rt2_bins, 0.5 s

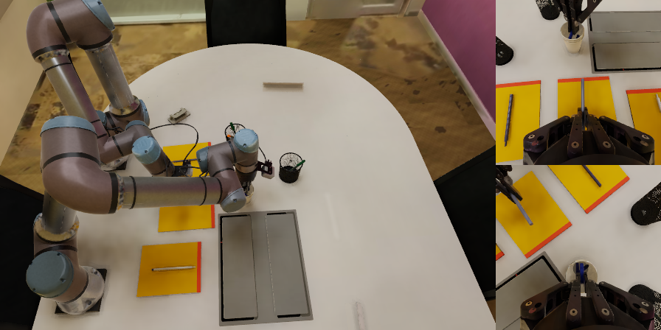R 575 42 80, 0 0 -100, 59 81 0, 9. L 341 27 78, 23 -2 -97, -5 -100 1, 7. Camera 547 -559 1142, 3 56 -83, 100 -6 0

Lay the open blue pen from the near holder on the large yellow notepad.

0 128 128 128 128 128 128 254 125 124 124 128 127 131 254
